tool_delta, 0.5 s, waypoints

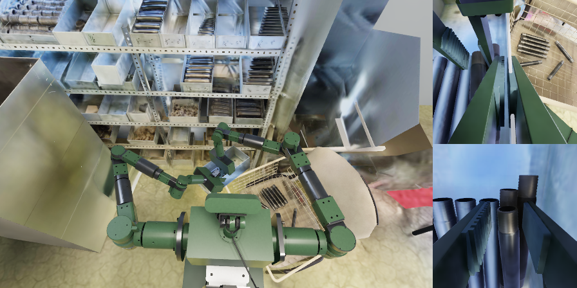R 40 1204 567, 15 96 -23, 64 -27 -72, 28. L 29 1163 523, 64 70 32, 62 -22 -75, 3. Camera 1463, 0 84 54, 100 1 0

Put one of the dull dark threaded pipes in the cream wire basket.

R501500500500500500472 L500500500500500500497
